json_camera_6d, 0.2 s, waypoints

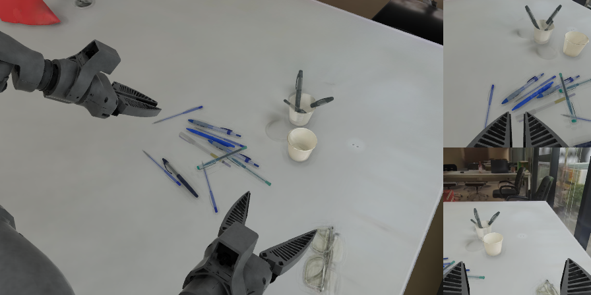R 97 119 711, 54 -40 74, 82 44 -36, 119. L -155 -90 928, 65 17 74, 45 70 -55, 15. Camera 825, 0 -59 -81
{"right": {"position": [0.097, 0.119, 0.711], "rotation": [0.184, -0.799, -0.572, 0.821, 0.445, -0.358], "gripper": 0.119}, "left": {"position": [-0.155, -0.090, 0.928], "rotation": [0.611, -0.695, -0.380, 0.453, 0.700, -0.552], "gripper": 0.015}}

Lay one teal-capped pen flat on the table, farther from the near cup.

{"right": {"position": [0.097, 0.119, 0.711], "rotation": [0.184, -0.799, -0.572, 0.821, 0.445, -0.358], "gripper": 0.119}, "left": {"position": [-0.124, -0.090, 0.940], "rotation": [0.694, -0.656, -0.296, 0.456, 0.719, -0.524], "gripper": 0.015}}
